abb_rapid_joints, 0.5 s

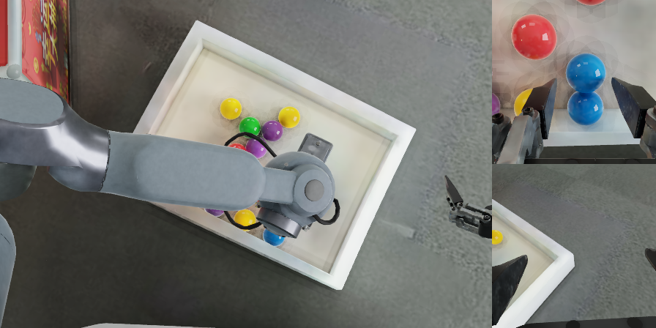R joints -120 49 44 114 33 -3 -7, 310 -340 240, 79 21 -58, 27 -96 1, 101. L joints 13 -80 79 -84 -128 21 -64, 251 -65 67, 0 1 -100, -41 -91 -1, 50. Camera 122 -8 1188, 19 1 -98, 4 -100 0
T_ROB_R: MoveAbsJ [-120.2,48.8,43.6,113.7,33.4,-2.6,-7.5], vmax, fine, tool0;
T_ROB_R: g_MoveTo 101.4;
T_ROB_L: MoveAbsJ [13.2,-80.4,78.9,-83.5,-128.3,20.7,-63.9], vmax, fine, tool0;
T_ROB_L: g_MoveTo 49.9;

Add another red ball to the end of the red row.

T_ROB_L: MoveAbsJ [10.8,-76.9,75.1,-87.1,-129.6,24.0,-66.1], vmax, fine, tool0;
T_ROB_L: g_MoveTo 49.7;
